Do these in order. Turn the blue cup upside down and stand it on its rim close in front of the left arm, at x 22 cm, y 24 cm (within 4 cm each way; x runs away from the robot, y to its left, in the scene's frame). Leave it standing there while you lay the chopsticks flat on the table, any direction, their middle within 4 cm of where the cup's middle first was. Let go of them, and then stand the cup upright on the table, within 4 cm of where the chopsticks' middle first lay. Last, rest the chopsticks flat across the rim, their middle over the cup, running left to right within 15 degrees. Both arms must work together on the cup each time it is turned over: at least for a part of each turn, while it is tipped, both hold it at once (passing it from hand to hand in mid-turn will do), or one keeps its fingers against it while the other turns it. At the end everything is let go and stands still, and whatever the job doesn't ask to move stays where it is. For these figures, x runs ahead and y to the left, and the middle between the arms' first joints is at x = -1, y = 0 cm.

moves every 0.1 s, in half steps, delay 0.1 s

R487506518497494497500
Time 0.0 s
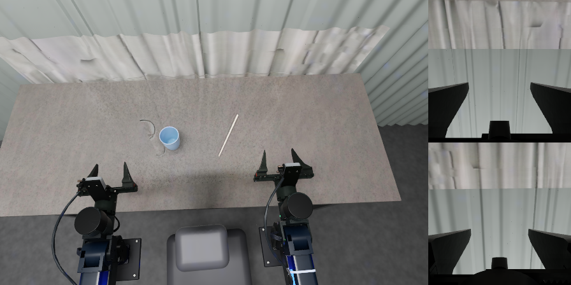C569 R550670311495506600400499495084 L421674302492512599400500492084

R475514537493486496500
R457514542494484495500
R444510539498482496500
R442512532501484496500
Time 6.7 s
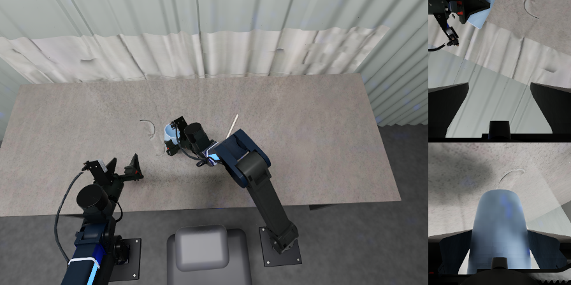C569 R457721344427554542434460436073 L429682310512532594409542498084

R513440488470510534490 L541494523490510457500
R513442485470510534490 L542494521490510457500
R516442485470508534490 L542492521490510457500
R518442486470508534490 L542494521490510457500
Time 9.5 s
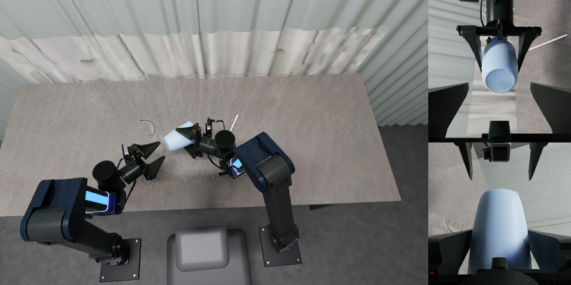C569 R467693333408512537498403526073 L456690318572517568502596474084

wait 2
L515504519501498499500
L531508538
L534508543
L531506538500494500500
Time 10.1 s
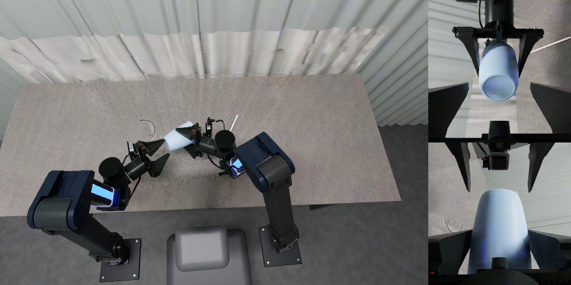C569 R467693333408511537498403525073 L460691322573516566502597474084

L521506524
L514506518
L505504510500496500464
L499502507500496500464
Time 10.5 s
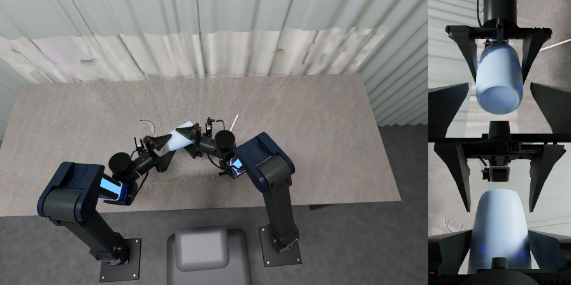C569 R467693333408511537498403525073 L465691326572516567502597474078

L496500504500496500477
L496500504500496500484
L496500504500496500484
L496500504500496500484
L495500503
L496500502
R500500500499500501514 L496500502
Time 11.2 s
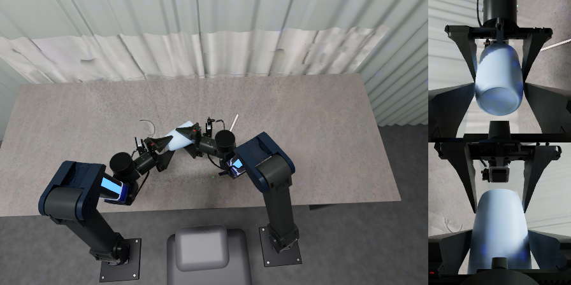C569 R467693333408511537498403525073 L465692326572516567503597474065

R500500500497500500512 L496500504
R500500500497500500509 L497500503
R500504500 L504500496
R500506500 L504500496
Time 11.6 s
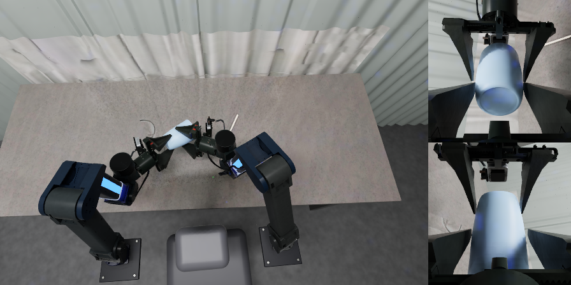C569 R467692333408511537499403525082 L464692327569516570503597474065

R500504500 L504500496
R528504493 L503500497
R556504485
R573506493502502491500 L481502486494502513490
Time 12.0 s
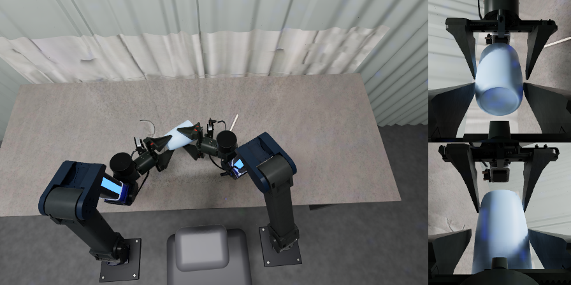C569 R468693333408512537498404527082 L464692327570516569503597474065

R572512500503502481500 L460506473489502525490
R570526508501504469500 L449520458482504535490
R569538513499504459500 L447538448476508540490
R565546520498504453500 L447544442473508543490
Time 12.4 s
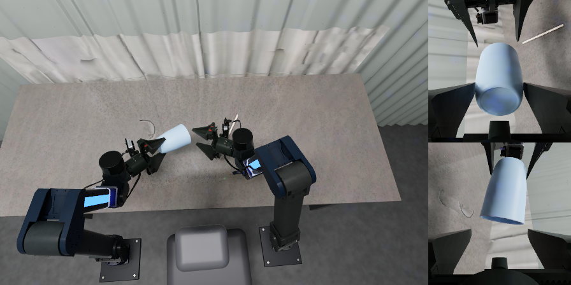C569 R484695333411523539487405527083 L457692322567530567489594469065

R562552523497504452500 L447544442473508543490
R560556529495504451500 L448544444476508543490
R559556533497504449500 L446546447476508543490
R555558535498504451500 L446546447477508544490
